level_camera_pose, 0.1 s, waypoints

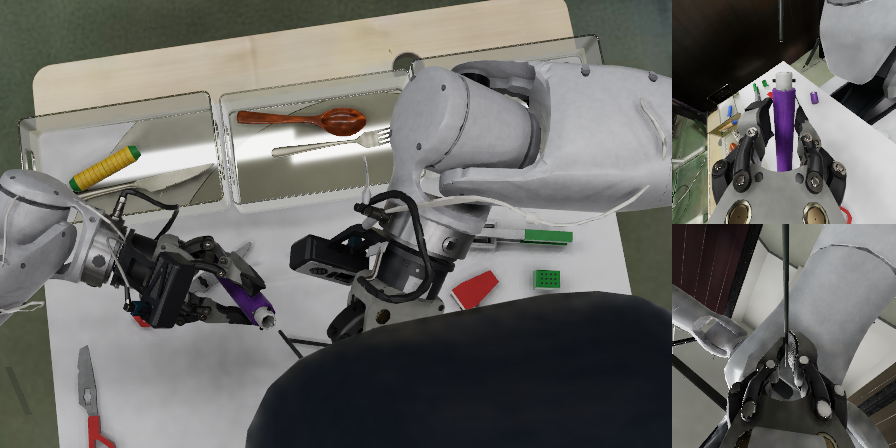R 14 690 -44, -37 31 -88, 83 53 -17, 4. L -95 886 56, 92 25 -30, -37 30 -88, 29. Camera 1117, 0 99 16, 100 0 0
R504672239463531412583553483004 L476722264592525470463530412029

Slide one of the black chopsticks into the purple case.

R504672239463531412583553483000 L476721265592524470463531412000
